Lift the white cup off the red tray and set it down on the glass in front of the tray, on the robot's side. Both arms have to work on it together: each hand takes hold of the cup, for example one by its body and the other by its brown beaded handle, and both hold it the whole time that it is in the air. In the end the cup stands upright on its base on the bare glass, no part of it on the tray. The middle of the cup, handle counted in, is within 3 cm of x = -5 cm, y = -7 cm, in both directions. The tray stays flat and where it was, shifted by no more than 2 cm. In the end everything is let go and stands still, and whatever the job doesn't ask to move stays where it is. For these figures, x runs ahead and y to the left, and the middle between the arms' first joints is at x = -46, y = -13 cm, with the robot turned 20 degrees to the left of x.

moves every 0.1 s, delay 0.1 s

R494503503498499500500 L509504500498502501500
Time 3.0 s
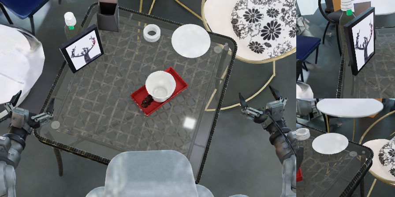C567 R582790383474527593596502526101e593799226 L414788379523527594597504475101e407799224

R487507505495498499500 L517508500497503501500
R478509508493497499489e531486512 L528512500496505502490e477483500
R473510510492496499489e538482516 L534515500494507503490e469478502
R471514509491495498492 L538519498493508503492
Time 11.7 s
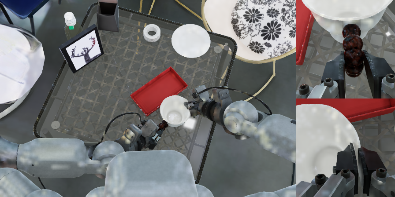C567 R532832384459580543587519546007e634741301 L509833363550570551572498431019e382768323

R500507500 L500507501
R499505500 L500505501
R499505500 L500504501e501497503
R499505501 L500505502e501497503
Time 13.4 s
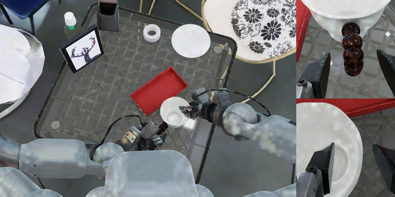C567 R532835384459580543587520546045e633742302 L509837363550570551572498431049e382768323

hold
hold
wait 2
R502491498 L498492498
R504483496 L495485495
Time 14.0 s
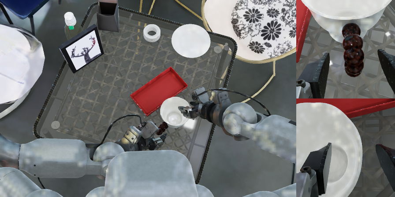C567 R532835384459581542587520546049e634741301 L509836363550571551572498431050e381766323

R509471496 L491472493
R514464495 L486465492
R520462499 L480462495
R524465501 L475465497
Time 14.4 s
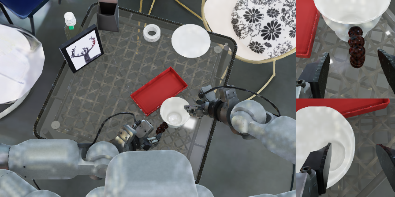C567 R537825382459581542587520546049e636739294 L504826360550571550572498431050e377762319

R517479503 L484479500
R506491503 L496491500
L502499498
L501499498
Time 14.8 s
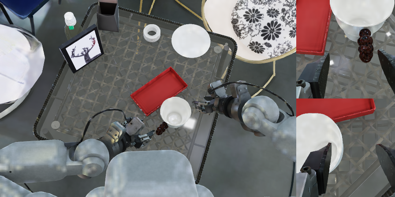C567 R542818382459580543587520546049e637738286 L498819360550570551572499431050e371756313

L501500498
L501500498
hold
hold
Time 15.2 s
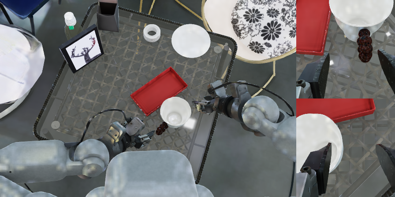C567 R542818382459580543587520546049e637738286 L498819360550570551572499431050e371756313

hold
hold
hold
hold
